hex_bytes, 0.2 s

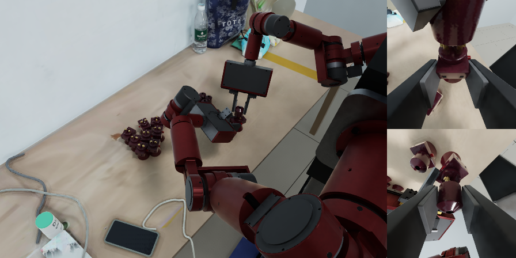R 153 736 682, -15 87 -46, 95 0 -30, 28. L 133 792 665, 72 55 42, 50 0 -87, 33. Camera 895, 0 78 63, 100 0 0

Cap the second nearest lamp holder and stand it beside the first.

82280983D800800800CBB800800800800800800BEC
